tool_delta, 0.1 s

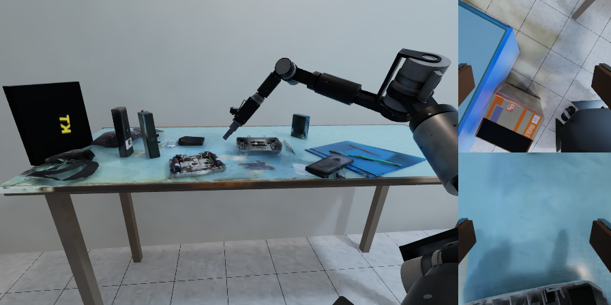R 0 232 783, -60 79 11, 24 4 97, 71. L -619 73 76, -17 95 26, 83 -1 56, 74. Base. Head -36 22. Camera 291, 0 37 93, 100 0 0

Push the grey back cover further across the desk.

R501508494495499508503 L500500500 B500500500 E501500
